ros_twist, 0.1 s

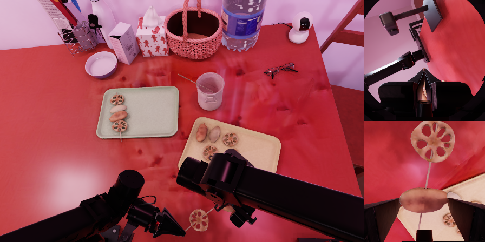R 132 -45 124, 7 -9 -99, 67 74 -1, 71. L 50 62 102, -33 -89 -30, 38 16 -91, 1. Camera 2 -4 778, 48 11 -87, 7 -99 -9

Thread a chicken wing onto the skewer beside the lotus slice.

right_twist: {linear: {x: -0.067, y: 0.087, z: -0.010}, angular: {x: 0.01, y: -0.01, z: -0.02}}
right_gripper: {position: 0.067}
left_twist: {linear: {x: 0.000, y: 0.000, z: 0.000}, angular: {x: 0.00, y: 0.00, z: 0.00}}
left_gripper: {position: 0.000}
